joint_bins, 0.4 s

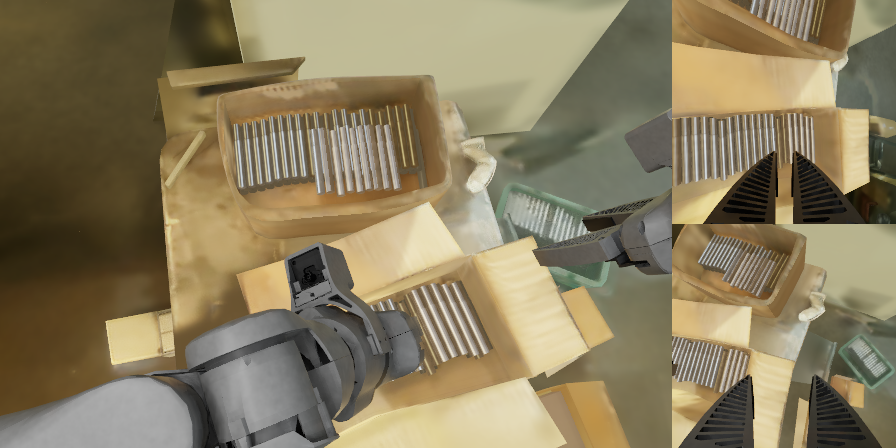R joints 43 -72 -97 -95 87 -71 12, 531 -317 912, 18 24 -95, 45 -88 -14, 71. L joints -19 35 89 -114 -156 -5 62, 450 -117 865, 17 -40 -90, 21 -88 43, 18. Base. Camera 374 -15 1508, 31 -6 -95, -10 -99 3

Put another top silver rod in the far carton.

140 104 116 115 64 130 202 153 133 95 153 165 130 111 101 39 128 128 128
